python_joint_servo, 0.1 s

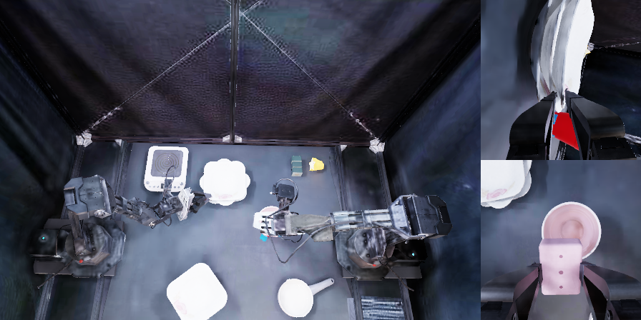R joints 1 -6 17 -15 74 102, 43 -127 187, 26 9 -96, -11 -99 -12, 35. L joints 20 17 59 -12 -55 -93, 175 83 59, 47 -81 -36, 27 -26 93, 7. Camera -236 5 1243, 43 -3 -90, 1 -100 3
right.servo_j([0.024, -0.107, 0.302, -0.265, 1.286, 1.788])
right.gripper.move(0.035)
left.servo_j([0.356, 0.296, 1.024, -0.212, -0.964, -1.625])
left.gripper.move(0.007)

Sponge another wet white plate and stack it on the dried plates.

right.gripper.move(0.000)
left.servo_j([0.357, 0.295, 1.030, -0.217, -0.967, -1.627])
left.gripper.move(0.000)
